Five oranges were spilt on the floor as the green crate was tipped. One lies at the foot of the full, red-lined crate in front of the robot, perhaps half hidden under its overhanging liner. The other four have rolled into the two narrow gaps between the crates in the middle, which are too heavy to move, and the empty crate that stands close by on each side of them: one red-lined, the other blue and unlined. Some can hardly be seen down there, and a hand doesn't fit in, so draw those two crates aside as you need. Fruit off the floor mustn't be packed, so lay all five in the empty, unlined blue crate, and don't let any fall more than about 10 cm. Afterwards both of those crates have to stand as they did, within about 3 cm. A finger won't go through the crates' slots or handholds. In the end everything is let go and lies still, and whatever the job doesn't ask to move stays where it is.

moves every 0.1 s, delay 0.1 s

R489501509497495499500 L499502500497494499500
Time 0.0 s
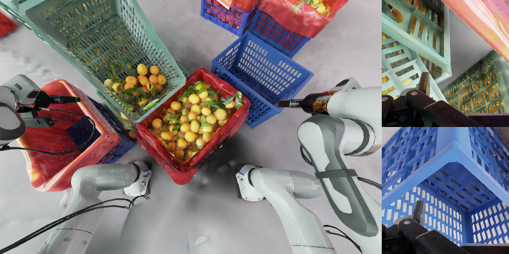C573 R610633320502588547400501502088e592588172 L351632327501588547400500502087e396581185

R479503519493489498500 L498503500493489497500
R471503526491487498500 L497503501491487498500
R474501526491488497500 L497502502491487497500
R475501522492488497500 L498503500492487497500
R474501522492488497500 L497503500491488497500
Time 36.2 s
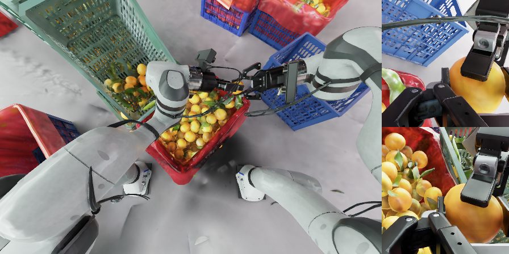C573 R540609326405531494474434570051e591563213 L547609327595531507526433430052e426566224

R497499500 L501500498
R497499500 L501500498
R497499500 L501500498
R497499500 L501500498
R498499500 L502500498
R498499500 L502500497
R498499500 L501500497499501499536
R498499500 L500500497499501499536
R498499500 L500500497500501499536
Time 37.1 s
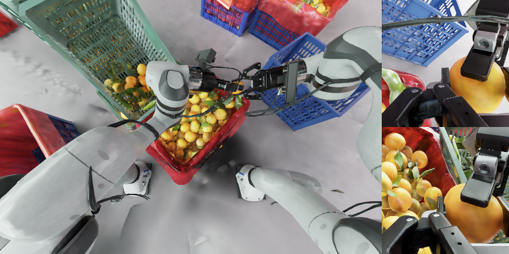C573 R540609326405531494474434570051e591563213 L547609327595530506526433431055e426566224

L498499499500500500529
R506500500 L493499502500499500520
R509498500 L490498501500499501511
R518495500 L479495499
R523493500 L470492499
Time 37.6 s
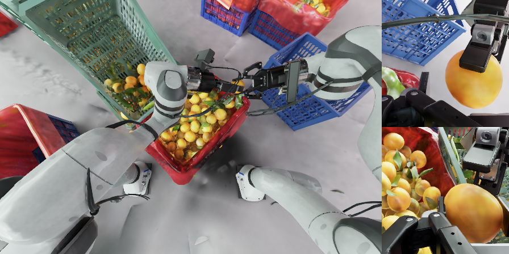C573 R541608326405531495475433570051e591563213 L545608326595530506525432431087e425566222

R529493501 L462490498
R530494501 L462491497
R531496503501498498490 L462491496502501502500
R532497504501497497490 L463493494503501503500
R531501506502497495490 L463494493504502504500
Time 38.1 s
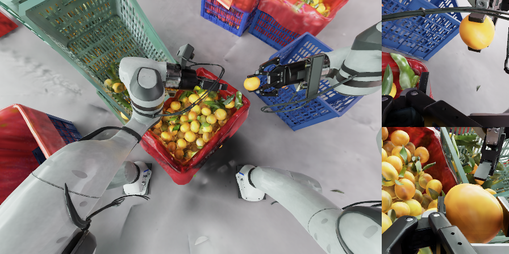C573 R555605328405532495473433570051e593562217 L528603325595531506526434429087e423568211

R531504507502497494490 L462496492505502505500
R530507507503496493490 L462497491506503506500
R530508507503496493490 L462497490506503506500
R530510509503496493490 L463497490506503506500
R530510508503496492490 L462497490506502506500
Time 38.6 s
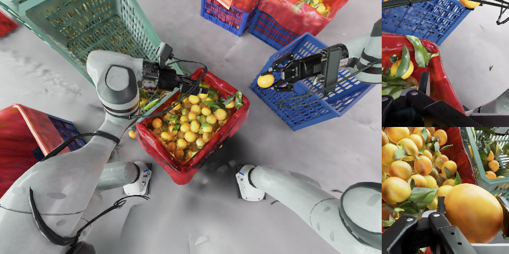C573 R570608332410543492462433565051e596561226 L510601321592540505528444422087e421572202

R529509508503495492490 L462498490506502506500
R530509509503495492490 L462498489507503506500
R530510509503496492490 L463497490506503506500
R530511509503496492490 L463497490506503506500
R529510507503496492490 L463498490506503506500
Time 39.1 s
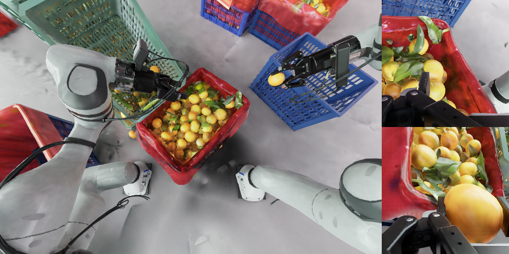C573 R585613337418556489449436557051e599561235 L492600316587549506530457415087e419576194

R530510508503496492490 L462498490506502506500
R531510509503496492490 L462498491507502506500
R530510509503495492490 L463497490507503507500
R530510509503495492490 L463498489506503506500
R530510508503496492490 L463497490506502506500
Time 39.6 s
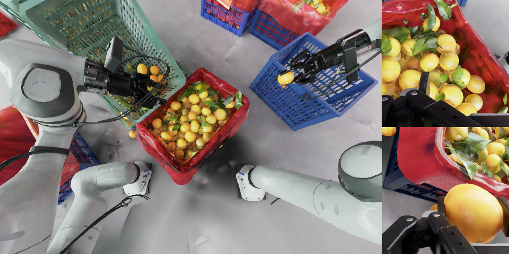C573 R600618342428568487436441549051e602562242 L474598312581558508529471409087e418579188

R530509508504496492490 L462498490506502506500
R530510508504496492490 L463500490506502506500
R530510509503496492490 L463501490505502505500
R530511510503496492490 L463501490505502505500
R530510509503496492490 L463502490504502505500
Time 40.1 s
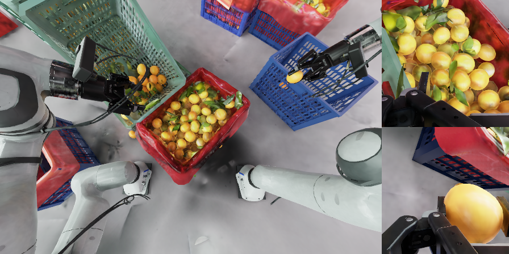C573 R614623347439578488425448541051e604563249 L456598307575565511528484405087e417582184

R530510509503496492490 L462503490504501505500
R530509508503496492490 L463504491504501505500
R530510509503496492490 L463505490504501505500
R530510509503496492490 L464507490503500504500
R530510509503496492490 L463508491502500503500
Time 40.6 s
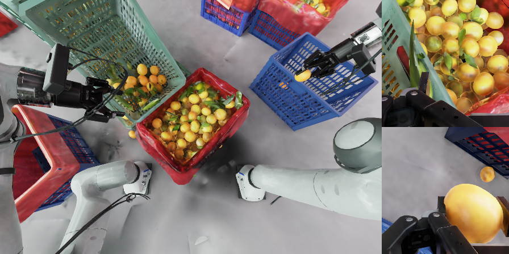C573 R629628352451587489416457532051e606565254 L438600303570570515526494404087e416585182

R531510509503496492490 L464509490502500503500
R530510509503496492490 L465510490502500503500
R530510509504497492490 L466512491501499503500
R530510508504497492490 L466514491
R530510508503496492490 L466515492500499502500
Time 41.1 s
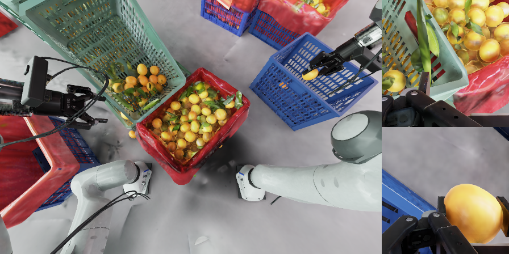C573 R644633357465593493409467524051e608567259 L420604299566573517527498404087e416586181

R530511508502496492490 L466515492500498501500
R530513510503496492490 L467517492499497501500
R529513508503496493490 L468518492498497500500
R527515507503497494490 L469520493498498500500
R527517507502497494490 L470520494497497500500
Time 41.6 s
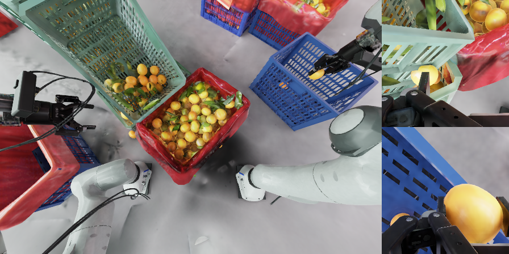C573 R659640362478598497404479516051e610569263 L402614296563575519532496405087e416585182

R525520507502498494490 L470522494497496500500
R524521506501498495490 L471523494497496499500
R521523505501498496490 L473525495496496498500
R521525505501498497490 L474526496496496498500
R518526505 L475528497497496499500
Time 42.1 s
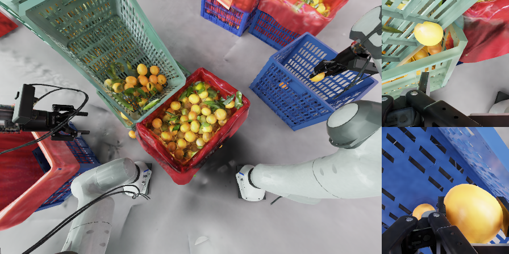C573 R669650366486599499402486513051e612571267 L389624293564575518538490408087e416582185

R517527504 L477529497497496499500
R514527504 L480532498497496499500
R514528504 L483533500497497499500
R513528504 L486534501497497499500
R513528504 L488534502498497499500
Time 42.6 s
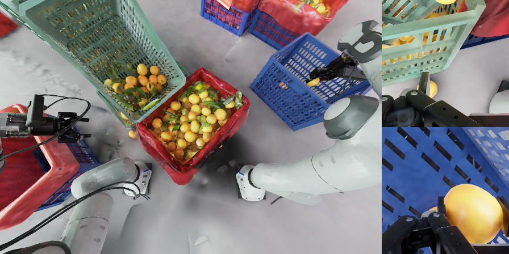C573 R677664368487599500402487512051e616575273 L379639293564575518544484412087e413577191

R513528504 L491535503498498500500
R513528504 L494537504499498500500
R513528504 L497537505
R513529504 L499536506499498500500
R512528504 L502535507
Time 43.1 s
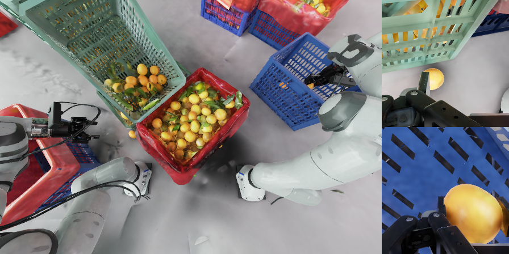C573 R683679370487599500402487512051e620581279 L376658295563575518547481414087e410572198

R512528504 L504535509
R513528504 L506535509
R513528504 L507535509
R513528504 L508534509
R512528504 L509534509
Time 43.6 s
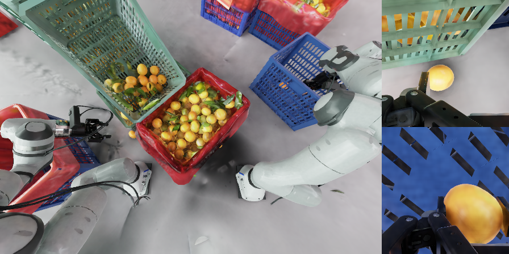C573 R689694372487599500402487512051e625588285 L378675299563576517547480414087e404568206

R513528504 L509534510
R513529504 L508534510501499501500
R512526504 L507532509
R510521504 L507526507
R508516503 L505520506
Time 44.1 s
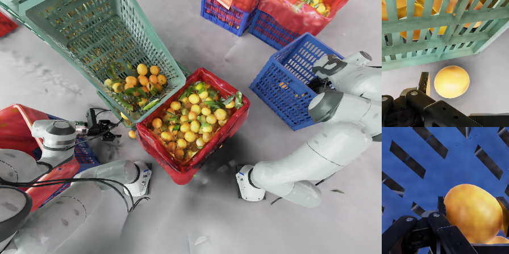C573 R694708374487599500402487512051e629597290 L383692304562576518548481414087e396564218

R505509501 L502511504
R504508501 L502509503
R504508501 L502509503
R505509501 L503512503
R505509500 L503510502
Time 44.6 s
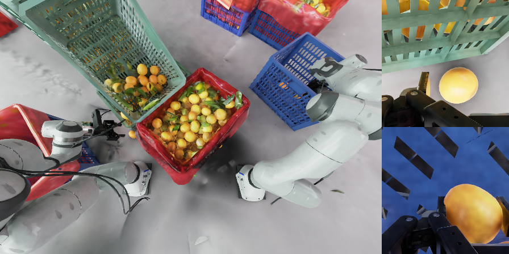C573 R696713375487599500402487512051e631601292 L384698306562576518548481414087e393562226

R504506501 L502507502
R503505501 L501506502
R503506501 L501508502
R503507500 L501507502
R503505500 L501504501
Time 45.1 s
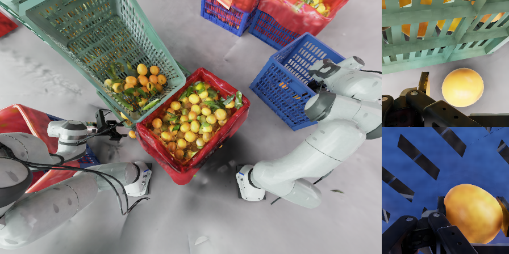C573 R698716376487599500402487512051e633604293 L385702307562576518548481414087e391562232

R502502500
hold
hold
hold
hold
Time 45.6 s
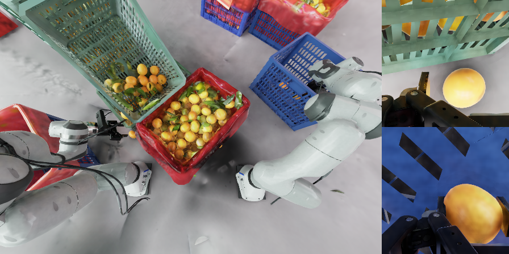C573 R698717376487599500402487512051e633605293 L385703307562576518548481414087e391562233

hold
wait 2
R500499499500500499518
R501499499500500499518
R501498499500500499518
R500498500500500500512
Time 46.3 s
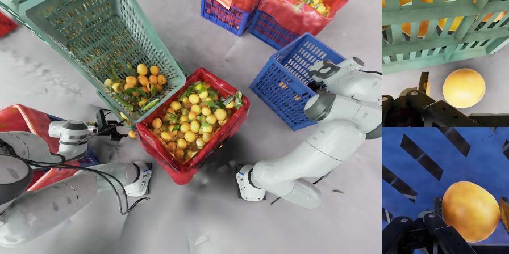C573 R698717376487599500401487512061e633604293 L385703307562576518548481414087e391562233

R496493500
R493487499
R484469499
R479456498
R475446498
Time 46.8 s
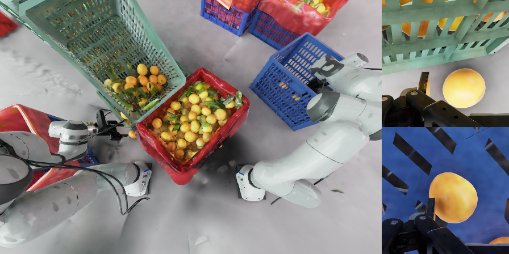C573 R694708376487599500402487511069e630599290 L385703307562576518548481414087e391562233

R475446497
R476449497
R475449497
R476448497
R476448497
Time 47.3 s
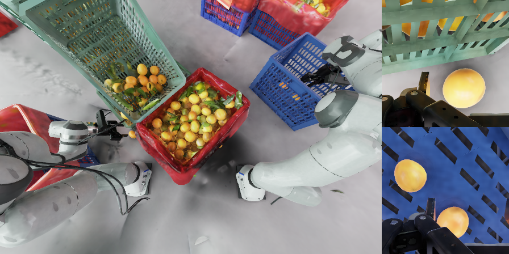C573 R681679376487599500401487511069e621584281 L385703307562576518548481414087e391562233

R475448498
R474448498
R469454498497502500500
R465460498496503501500
R464474499495504501500
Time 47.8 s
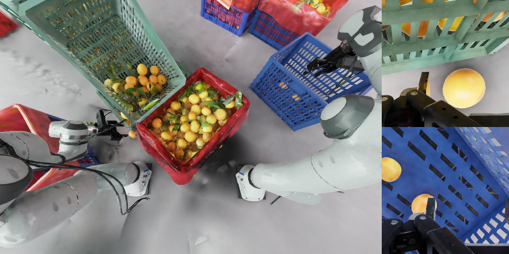C573 R667653375486599499402487513069e614575273 L385703307562576518548481414087e391562233

R467482499495505501500
R468491498494505501519
R467493499493505501519
R465496499492506502515
R465498499493507502506
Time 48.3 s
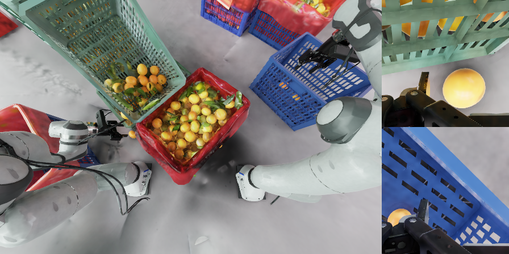C573 R649645374483598489404486523085e609573272 L385703307562576518548481414087e391562233

R466501500493506502500
R465502499493506502500
R464502499492506502500
R464502500493507502500
R465504501493506502500
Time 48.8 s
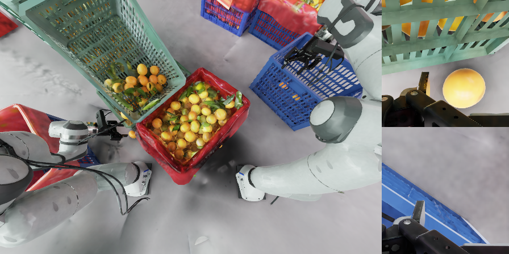C573 R630646373478595478407487535088e606574275 L385703307562576518548481414087e391562233

R465505500493506502500
R466507500493506502500
R465508501494506502500
R466510501494506502500
R466512501494505502500
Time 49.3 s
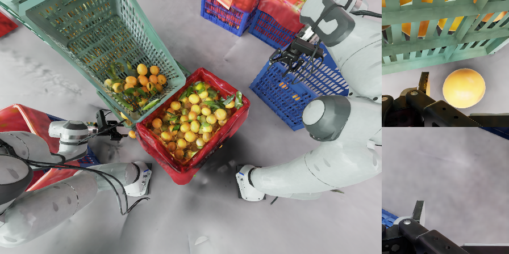C573 R612649373472591469412489547088e603576278 L385703307562576518548481414087e391562233

R467515501494505502500
R467515501495505502500
R468517501495505502500
R469518502495505501500
R470521503496504501500
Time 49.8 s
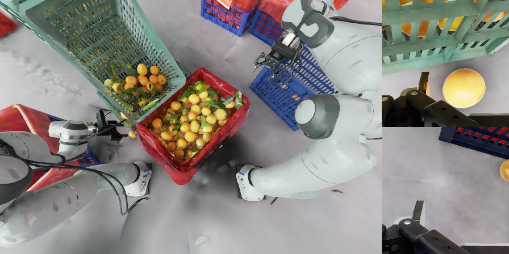C573 R595656373466587463417491555088e600578282 L385703307562576518548481414087e391562233

R471522503496504501500
R472523502496504501500
R473524502496503501500
R474526503497503501500
R474526503497504501500
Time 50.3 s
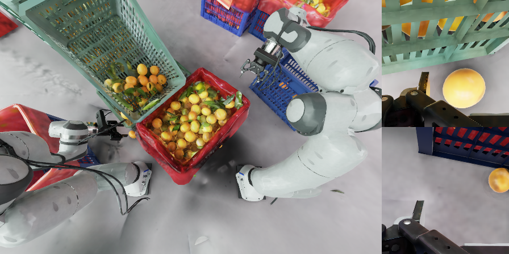C573 R579669373462582458420495560088e597583287 L385703307562576518548481414087e391562233

R475526503498504501500
R475526503497503501500
R475526503497503501500
R475527504497503501500
R476526504498503501500
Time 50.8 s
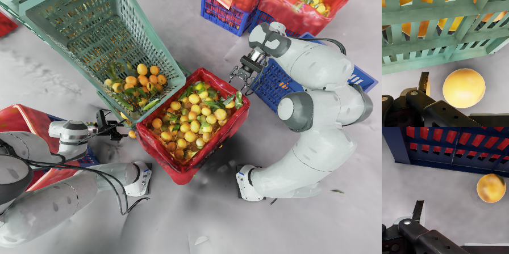C573 R567681374459580456424497565088e594587291 L385703307562576518548481414087e391562233

R475526503497503501500
R475526503497503501500
R475527504497503500500
R485515503
R487512503499501500500
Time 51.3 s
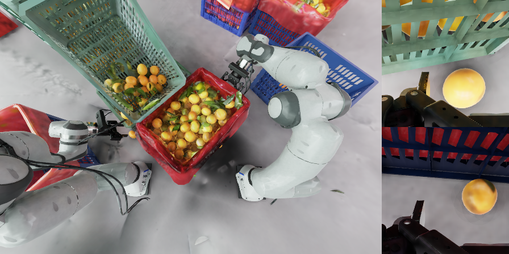C573 R555695375456577453427499568088e591594297 L385703307562576518548481414087e391562233

R487512502499502501500
R484518502498502501500
R490513502
R493506503499501500500
R494505502
